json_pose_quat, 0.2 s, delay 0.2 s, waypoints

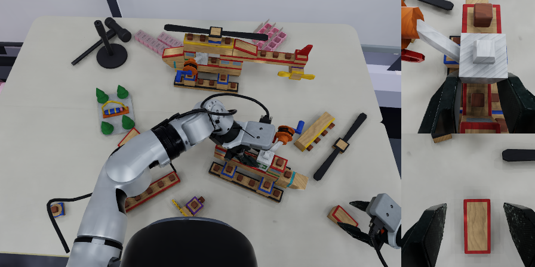R 158 -336 62, 44 54 -71, 76 -65 -2, 54. L 274 -132 110, -27 -65 -71, -93 38 1, 31. Camera 63 -5 700, 42 1 -91, 1 -100 0
{"right": {"position": [0.158, -0.336, 0.062], "rotation": [0.167, -0.843, -0.383, -0.339], "gripper": 0.054}, "left": {"position": [0.274, -0.132, 0.110], "rotation": [0.318, 0.517, -0.766, 0.211], "gripper": 0.031}}

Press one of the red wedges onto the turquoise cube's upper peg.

{"right": {"position": [0.159, -0.336, 0.062], "rotation": [0.172, -0.841, -0.384, -0.341], "gripper": 0.055}, "left": {"position": [0.275, -0.130, 0.109], "rotation": [0.317, 0.520, -0.765, 0.212], "gripper": 0.000}}
